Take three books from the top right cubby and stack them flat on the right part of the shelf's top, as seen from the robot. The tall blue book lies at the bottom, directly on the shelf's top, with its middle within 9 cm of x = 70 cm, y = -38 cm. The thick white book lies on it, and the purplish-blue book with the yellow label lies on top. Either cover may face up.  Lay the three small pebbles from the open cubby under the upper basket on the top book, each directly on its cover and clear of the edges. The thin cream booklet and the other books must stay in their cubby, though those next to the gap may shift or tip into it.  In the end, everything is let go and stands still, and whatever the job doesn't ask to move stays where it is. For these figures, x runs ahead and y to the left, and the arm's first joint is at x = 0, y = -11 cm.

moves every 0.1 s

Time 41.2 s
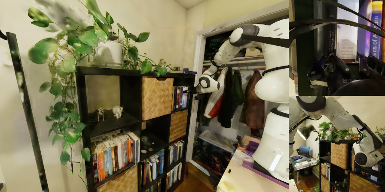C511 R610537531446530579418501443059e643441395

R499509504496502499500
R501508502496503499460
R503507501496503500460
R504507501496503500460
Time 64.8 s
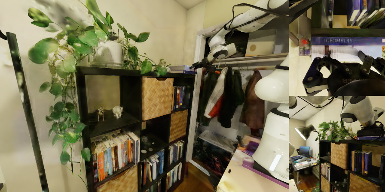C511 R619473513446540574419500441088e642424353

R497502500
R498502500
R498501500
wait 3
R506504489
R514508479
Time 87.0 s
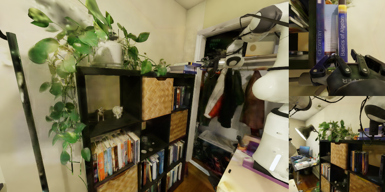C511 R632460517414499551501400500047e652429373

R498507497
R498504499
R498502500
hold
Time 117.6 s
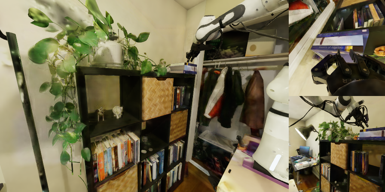C511 R608457501499577564407523471038e646423347

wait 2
R501502485
R504504470
R506506460
R500519457498499501500
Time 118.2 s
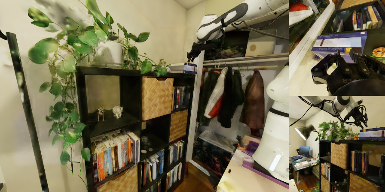C511 R609458497498578563407522470038e647423344

R494531458496498501500
R488539463495498501500
R484545468495498501500
R481546472496498501500
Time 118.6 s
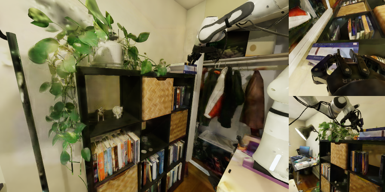C511 R606468489497582558408521466038e649423339

R481546474496498502500
R480545476497499503506
R479544477498499504506
R479543478498499504500
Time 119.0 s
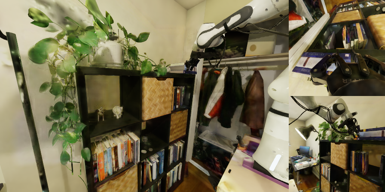C511 R601482483496585552409519462044e649423339

R479543478498499504500
R479543479498499504500
R479543480498500503500
R479544480498500503500
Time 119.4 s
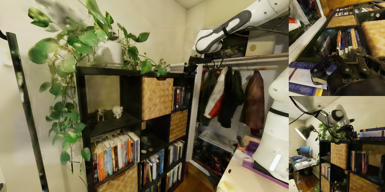C511 R596494478494588547410516459044e649423339

R478545481498500503500
R478545482498499504500
R478545483497499504505
R478546483497499504505e490499506
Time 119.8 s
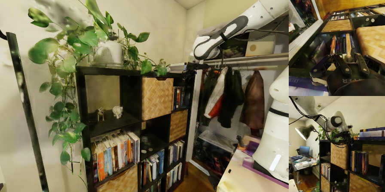C511 R590507473492590542411512456047e647423341

R478545483497499503500e489500507
R478545483498499503500
R481545484498499502500
R483544485498499502500
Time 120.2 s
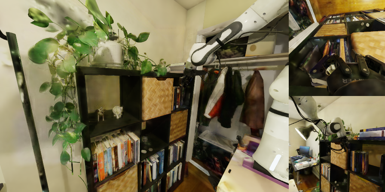C511 R584520467490593536412509453049e644423345

R482545485497500503500
R480545485497500503500
R479544485497499503500
R477545484498500504500
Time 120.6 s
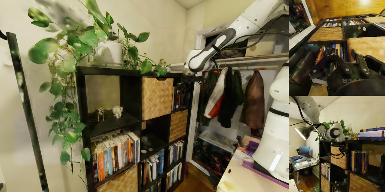C511 R579533463489594531413506451049e640423351

R476545484498502504500
R476544484499503505500
R476544484499504505500
R475544484499505506500
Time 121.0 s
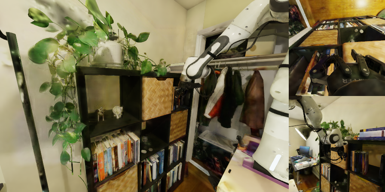C511 R573546459487595528413502451049e636425358

R475544484499505506500
R475544484499505506500
R474544484499505506500
R474543484499505506500
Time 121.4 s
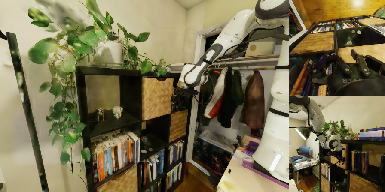C511 R566558455484595525411498454049e630427366

R474543484499505506500
R474543484499505505500
R474543485499505505500
R473543486499505505500
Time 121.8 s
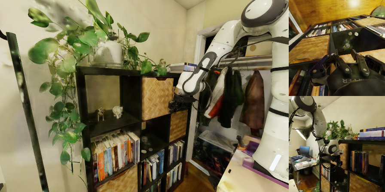C511 R560571450482596523410493457049e624432374

R473542489499505505500
R473542490499504506500
R473543491499504506500
R473544491499504506500
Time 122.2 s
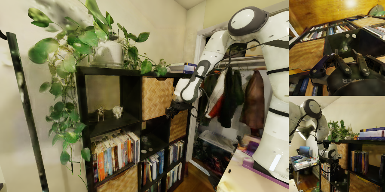C511 R554584447480596521409489460049e616438381

R474544491499505506500
R474545491499505505500
R474545492500505505500
R475544492500505505500
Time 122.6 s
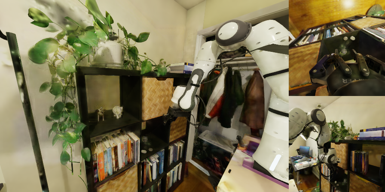C511 R548597444478596519409486462049e607447387

R475545493502504503500
R476546494503503502500
R477546495504502501500
R477547495505502500500
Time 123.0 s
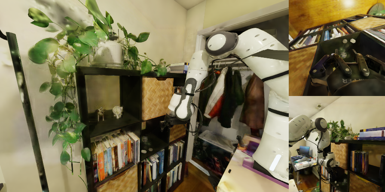C511 R543611441479596521408488462049e596457389

R479547496506502500500
R480547497506502500500
R480548498506502500500
R480548500506502500500
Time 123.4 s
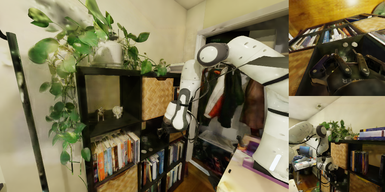C511 R538624440482595524408493461049e584470386

R480547501506501500500
R478547504507501500500
R476546507507500501500
R477543509507500501500
